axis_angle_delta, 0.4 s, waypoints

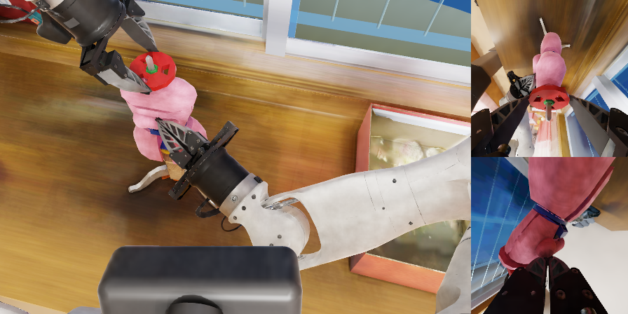R 378 99 283, 66 73 17, -58 64 -50, 0. L 426 112 358, -4 -52 -85, 100 -7 0, 68. Camera 0 -25 854, 49 2 -87, 2 -100 -1

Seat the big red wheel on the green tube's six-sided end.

right position: 0.0 0.0 0.0; rotation: 0.86 0.52 -0.02 0.1
left position: 0.0 0.0 0.0; rotation: -0.86 0.06 0.51 0.4; gripper: 8.2
